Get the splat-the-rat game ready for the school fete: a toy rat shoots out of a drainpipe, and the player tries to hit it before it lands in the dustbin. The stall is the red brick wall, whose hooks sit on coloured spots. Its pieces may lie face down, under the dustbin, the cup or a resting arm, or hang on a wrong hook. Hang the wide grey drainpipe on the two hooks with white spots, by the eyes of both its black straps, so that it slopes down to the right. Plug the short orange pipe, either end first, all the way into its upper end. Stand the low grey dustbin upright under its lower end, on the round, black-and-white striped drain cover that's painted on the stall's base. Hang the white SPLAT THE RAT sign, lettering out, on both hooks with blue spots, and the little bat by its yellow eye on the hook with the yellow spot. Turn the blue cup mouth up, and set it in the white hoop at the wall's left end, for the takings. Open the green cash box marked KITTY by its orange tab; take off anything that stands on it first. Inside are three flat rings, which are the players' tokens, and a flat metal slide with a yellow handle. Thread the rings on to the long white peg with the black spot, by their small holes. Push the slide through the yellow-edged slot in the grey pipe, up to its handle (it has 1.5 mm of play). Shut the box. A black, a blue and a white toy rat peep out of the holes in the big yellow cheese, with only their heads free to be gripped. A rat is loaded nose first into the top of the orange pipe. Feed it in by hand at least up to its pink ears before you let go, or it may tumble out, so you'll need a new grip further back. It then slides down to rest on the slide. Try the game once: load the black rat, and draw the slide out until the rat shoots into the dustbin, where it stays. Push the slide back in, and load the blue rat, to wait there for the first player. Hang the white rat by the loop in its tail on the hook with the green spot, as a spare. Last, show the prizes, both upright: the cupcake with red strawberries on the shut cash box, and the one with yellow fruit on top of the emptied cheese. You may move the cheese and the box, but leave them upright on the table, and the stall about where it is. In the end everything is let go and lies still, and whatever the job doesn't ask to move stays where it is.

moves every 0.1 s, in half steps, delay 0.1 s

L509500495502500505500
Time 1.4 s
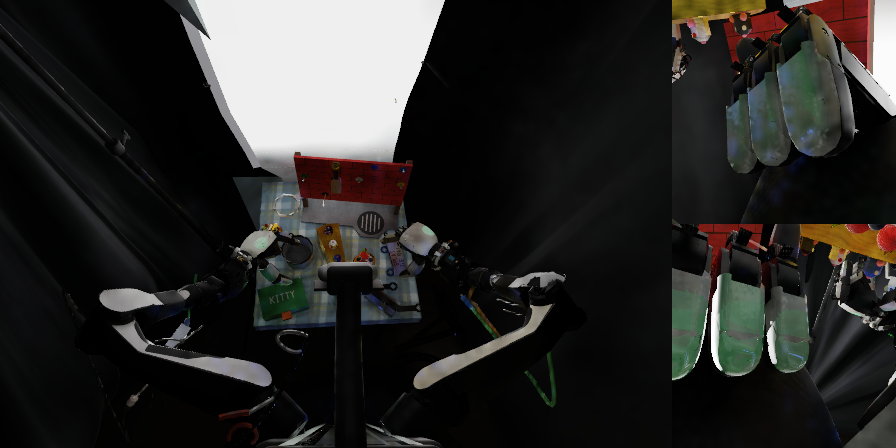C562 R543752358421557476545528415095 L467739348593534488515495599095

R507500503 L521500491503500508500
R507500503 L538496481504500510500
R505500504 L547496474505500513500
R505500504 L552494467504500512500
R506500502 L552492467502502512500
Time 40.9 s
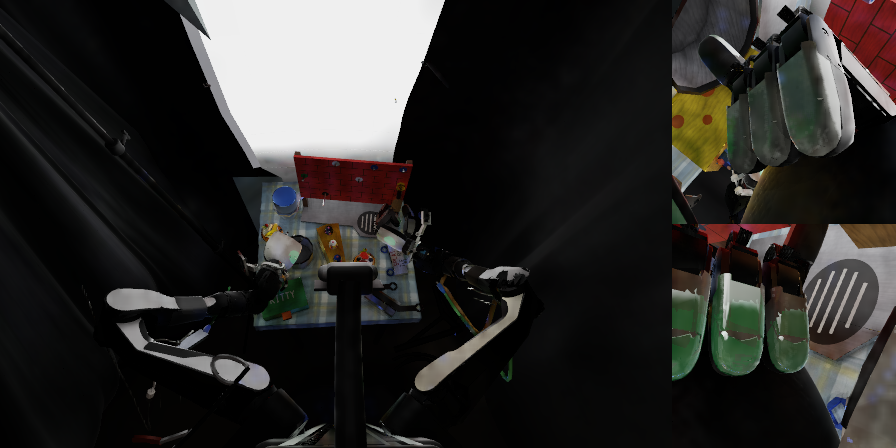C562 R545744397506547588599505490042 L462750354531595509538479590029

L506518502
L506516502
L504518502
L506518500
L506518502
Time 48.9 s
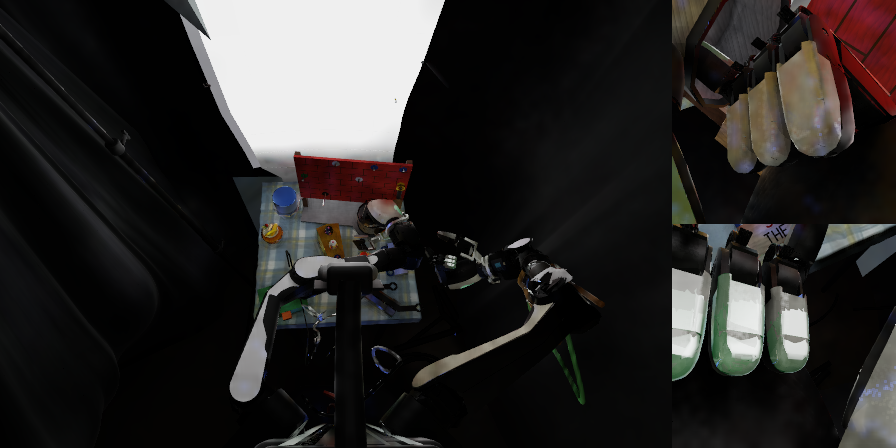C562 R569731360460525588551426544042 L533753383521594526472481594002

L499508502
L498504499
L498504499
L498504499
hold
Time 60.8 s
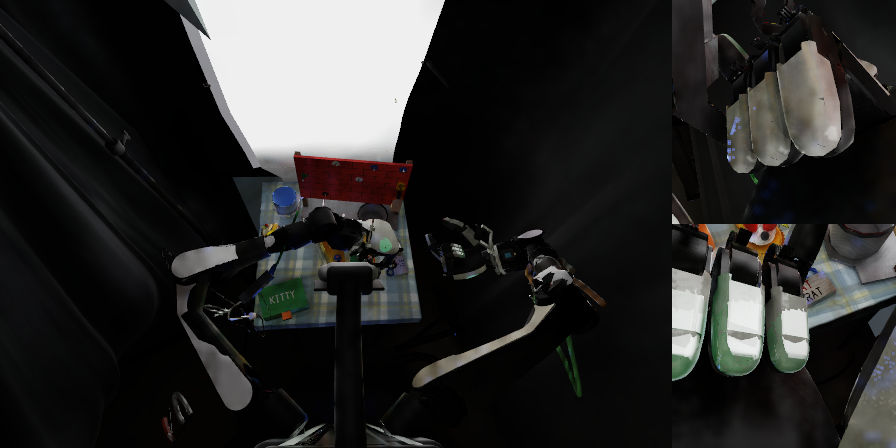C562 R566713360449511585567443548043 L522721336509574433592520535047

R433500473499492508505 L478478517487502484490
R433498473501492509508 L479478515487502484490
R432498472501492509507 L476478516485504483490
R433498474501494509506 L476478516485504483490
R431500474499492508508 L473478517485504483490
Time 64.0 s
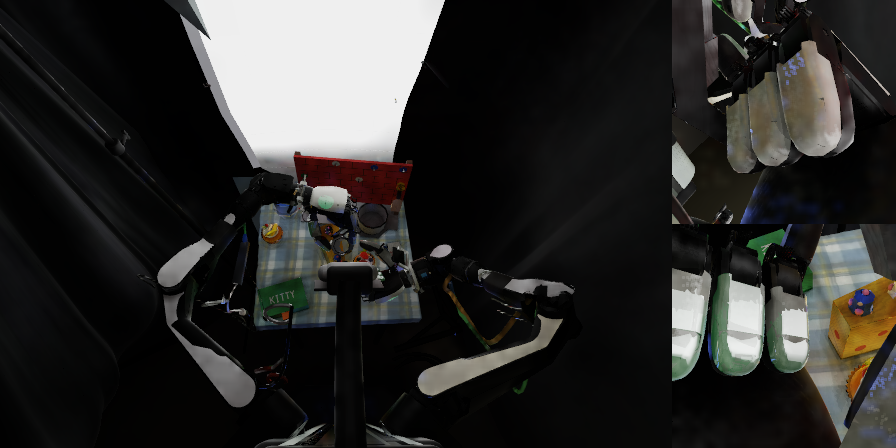C562 R511714344430500571565459564052 L503705347525537410596476517047

R483506515
R483502515
R483500515
R489500511
R491500507
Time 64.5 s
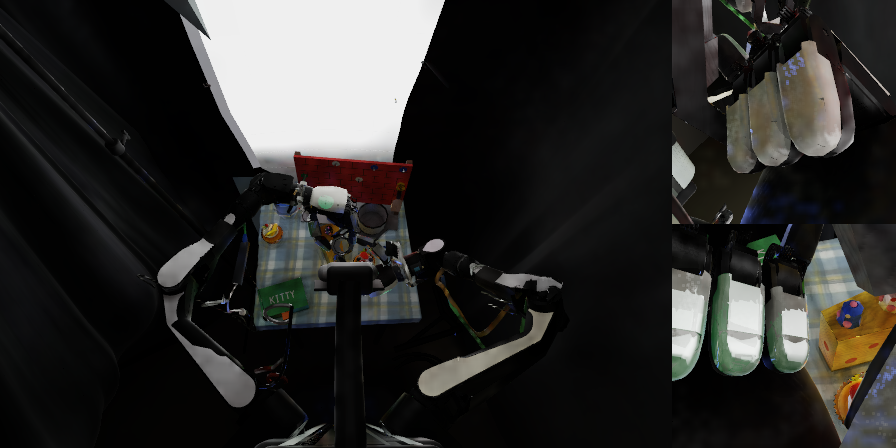C562 R507715348429499570565460565052 L503705347525537410596476517047

R492500510
R489500511
R488500513
R490500509
R493500506
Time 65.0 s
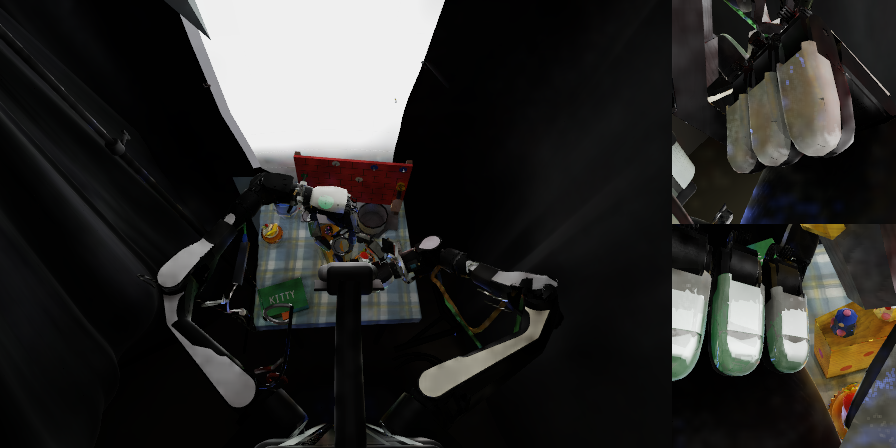C562 R505715350429499570565460565052 L503705347525537410596476517047

hold
R499500502500500500460
R502500501500500500460
R502500501500500500460
R502500501500500500460
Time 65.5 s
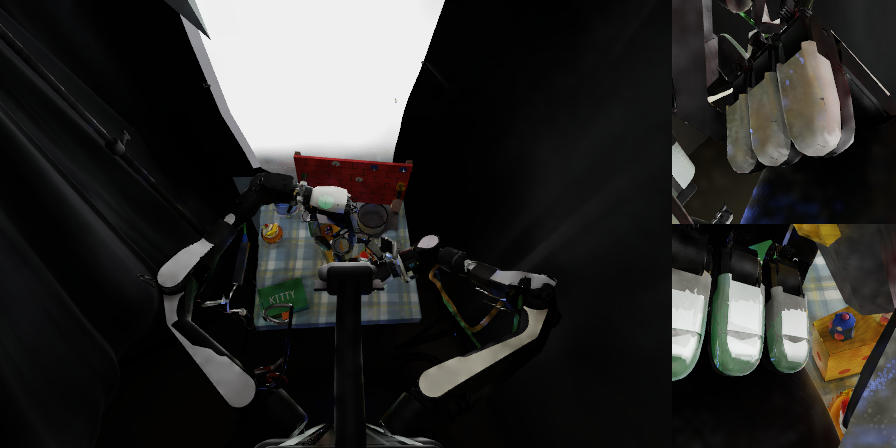C562 R504715351429499570565460565044 L503705347525537410596476517047

R502500501500500500460
R502500501500500500460
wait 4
L500502500500500500523
L500502500500500500523
L500500500500500500519
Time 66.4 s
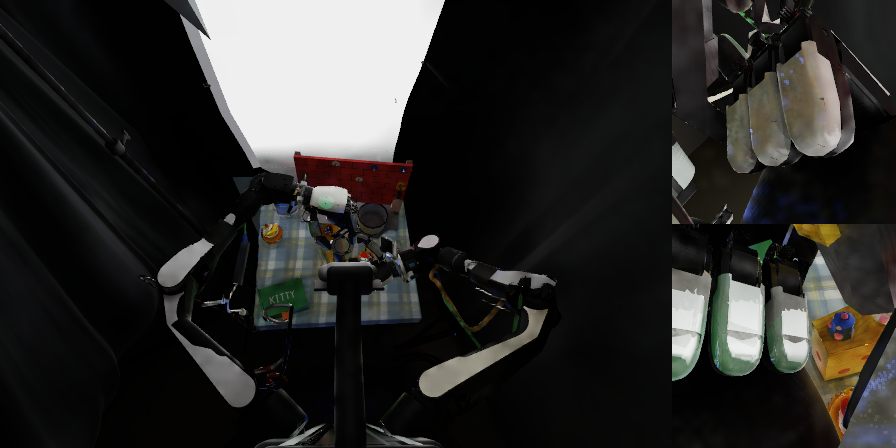C562 R504715351429499570564460565044 L503704347525536410596476517052

L500502500500500500512
L499502502500500500508
L500502500500500500506
L499500502500500500505
L500500500500500500505
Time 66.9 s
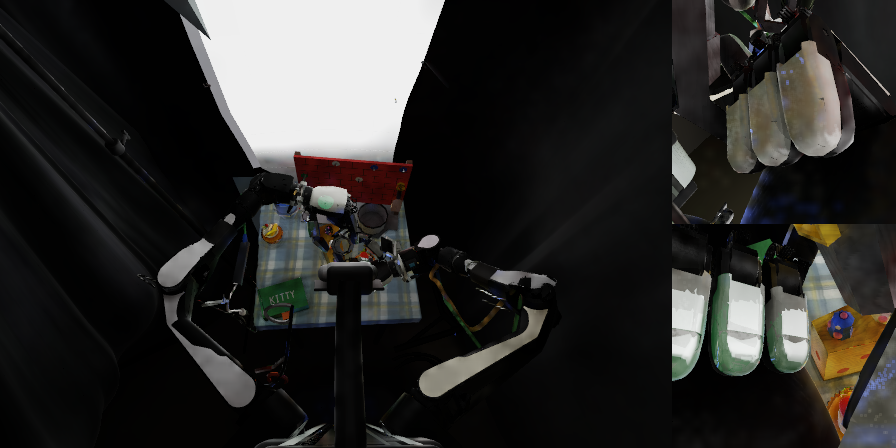C562 R504715351429499570564460565044 L503705347525536410596476517059

L500500500500500500505
L500500500500500500505
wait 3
L497496512
L495492522
L488484539
L486478550502498501500
R500502511498506495490 L464488546511492505500
R498504521496510490490 L443502533520488508500
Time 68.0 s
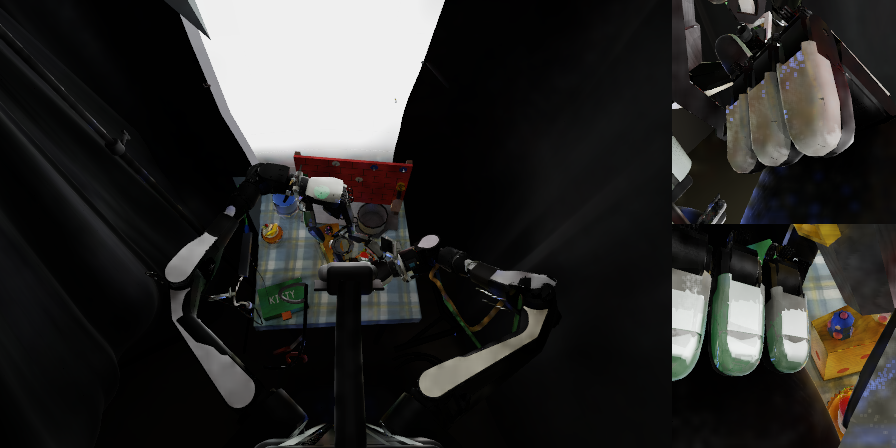C562 R504715351429500571565460565044 L500702354526537411596476517060

R501502529496514488490 L425512514522486509500
R502500531496516488490 L418516510522484509500
R502502533495518487490 L419518503520486508500
R506500539495520487490 L414522499520486510500
R511498546497524486490 L412524494517488511500
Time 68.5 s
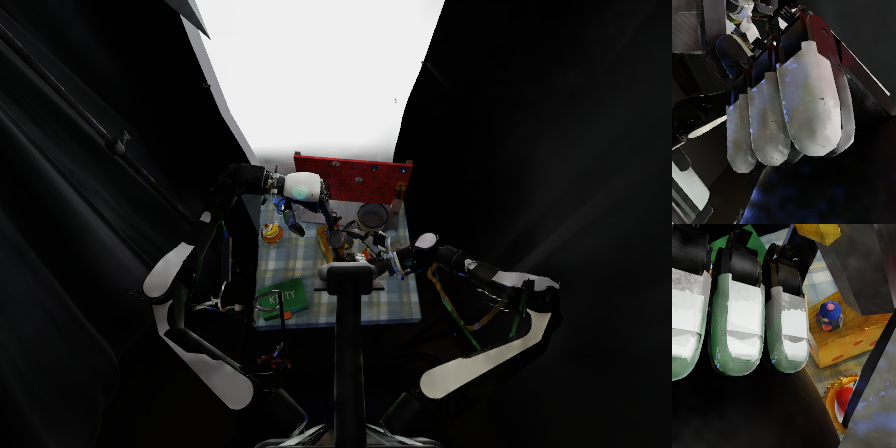C562 R503718356437513577566457561044 L485705358532555423595478524060

R510498545497522486490 L414522493518488509500
R506500537497520486490 L418520499518486509500
R500502530498518488490 L418518499518486508500
R500502530498518488490 L418520499518486508500
R500502532496518490490 L419520497518486509500
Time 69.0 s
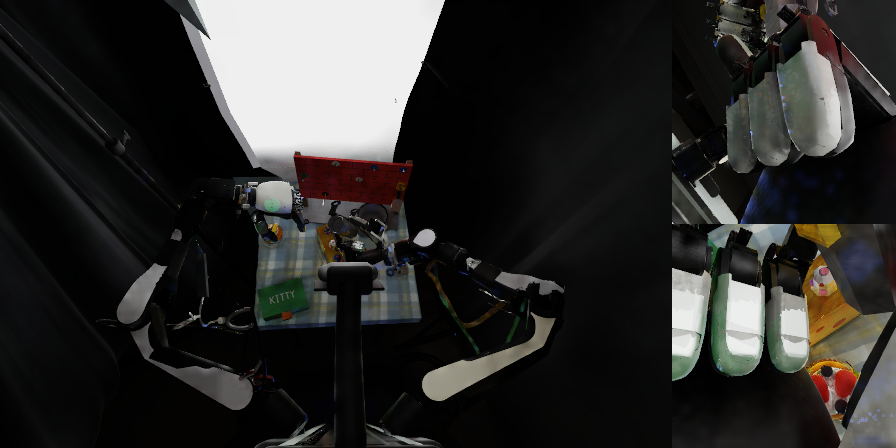C562 R505720367456524586571451550044 L466711358533569435594483529060

R498500532498516490490 L417518496518484509500
R499502530498516490490 L419518497520484510500
R497504527498514490490 L419518497520484510500
R495502524499514491490 L424516495516486509500
R495502522500512494490 L433514494515488506500
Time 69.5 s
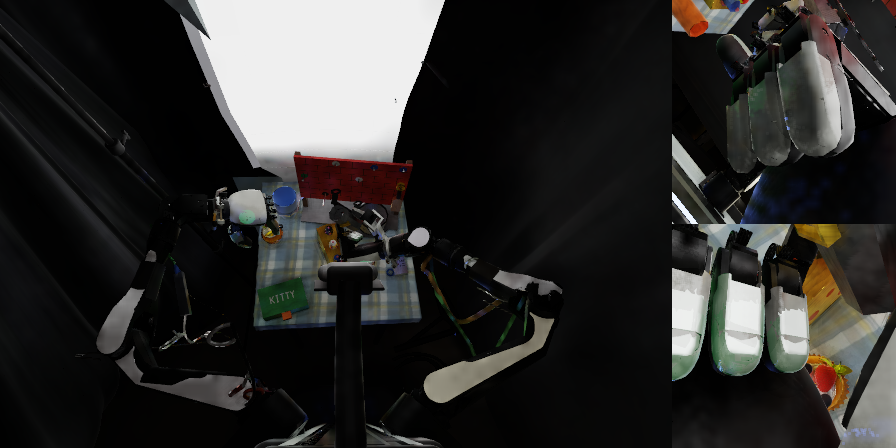C562 R507722375473533590574447541044 L448716357532581451592486536060

R493500517500508494490 L448510496511490505500
R495502517499508493490 L458508496508492506500
R494500519500508494490 L465508496507494505500
R495500517502508496490 L471506497505494504500
R496500516502508496490 L477504497506494502500
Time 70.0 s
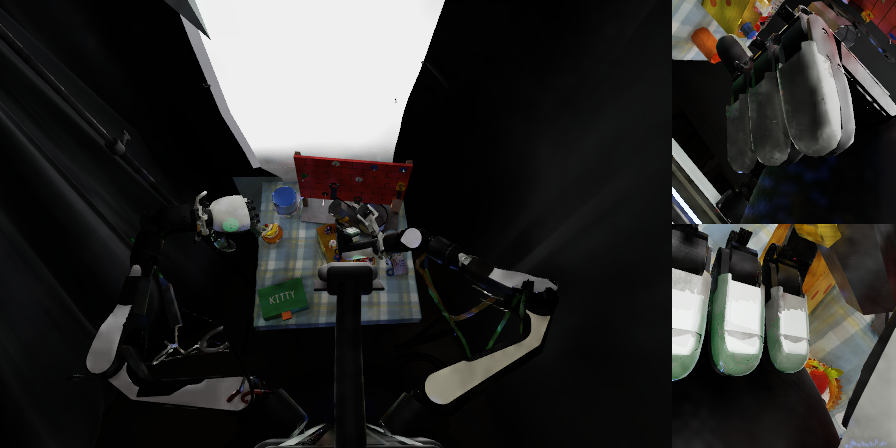C562 R506723379483536592574443536044 L437718357530587460590487541060

R497500514500506496490 L482504497506496502500
R496498509 L488502497
R495498511501504498490 L494502498
R498500514501506498490
R496498516502506496490
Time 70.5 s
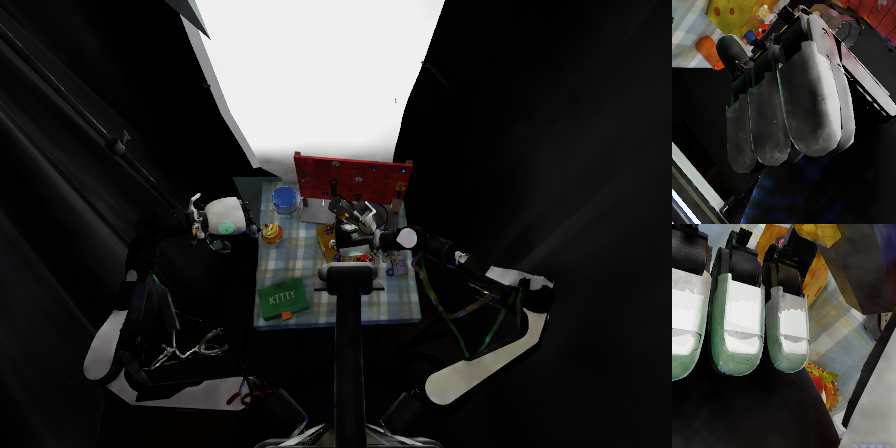C562 R507724382489538592575442533044 L434719357530588464590487542060

R497496512
R496496505
R497498501
hold
hold
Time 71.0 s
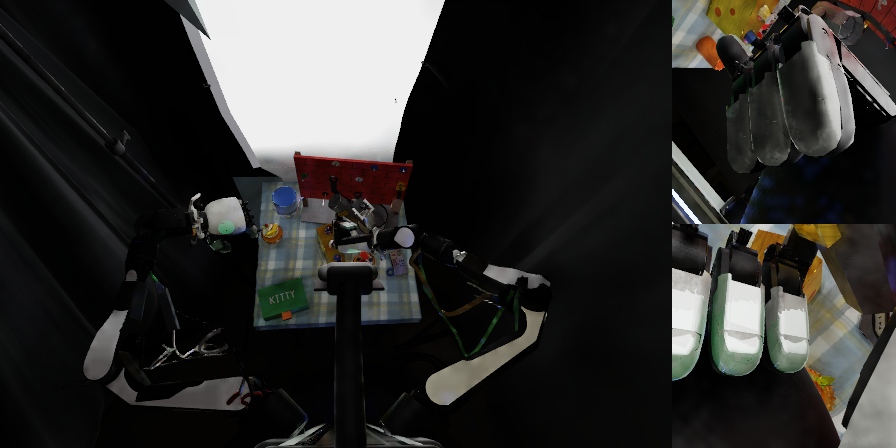C562 R506724384492538592575441531044 L434719357530588464590487542060

hold
R498498504
R497498507
R499498513
R498498514
R499500513
R499500513
R500500515
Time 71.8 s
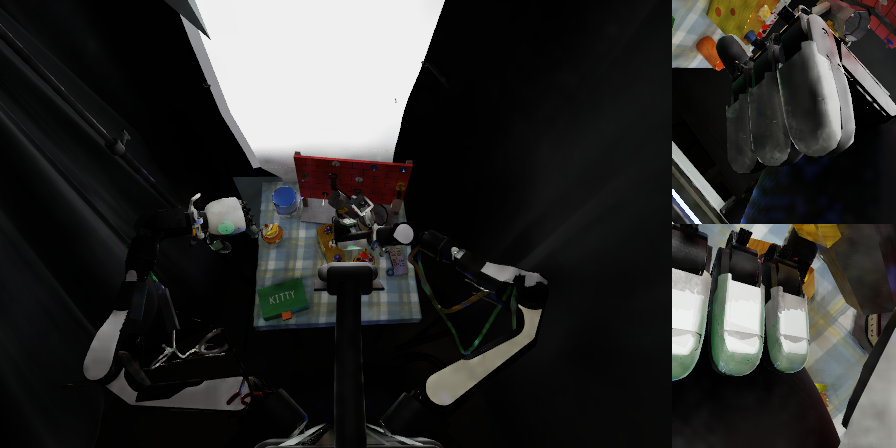C562 R506724386492537592574440530044 L434719357530588464590487542060

R501498513
R499498513
R498498514
R499498513
R499498513
